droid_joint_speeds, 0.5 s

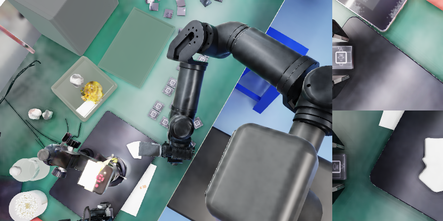R joints 115 -159 -62 -109 -136 10 -67, 204 -5 13, 1 -1 -100, 40 -91 1, 51. L joints -66 69 -108 -107 150 7 53, 320 316 28, 0 0 -100, 55 -84 0, 52. Camera 225 26 1009, 9 -16 -98, -88 -47 0

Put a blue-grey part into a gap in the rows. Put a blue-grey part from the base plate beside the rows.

[0.00, 0.00, 0.00, 0.00, 0.00, 0.00, 0.00, 0.58, 0.00, 0.00, 0.00, 0.00, 0.01, -0.03, 0.01, 0.58]
